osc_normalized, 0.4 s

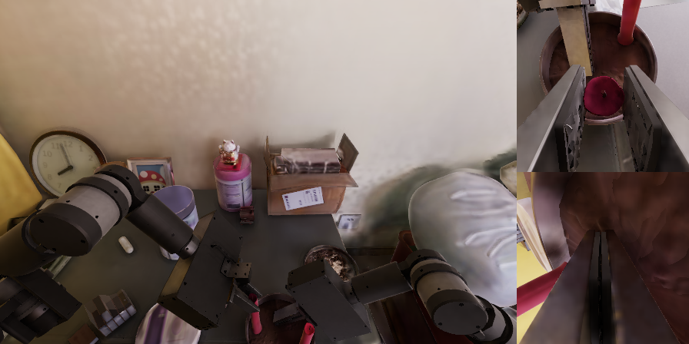R 368 -49 56, 3 76 -65, -28 -62 -73, 0. L 352 11 160, -10 -59 -80, -99 17 0, 17. Base. Camera 145 0 583, 83 0 -56, 0 -100 0

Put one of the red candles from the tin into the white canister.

[0.003, 0.000, 0.004, 0.000, 0.000, 0.000, 1.00, 0.002, 0.000, 0.131, 0.000, 0.005, -0.001, 0.76, 0.000, 0.000, 0.000]
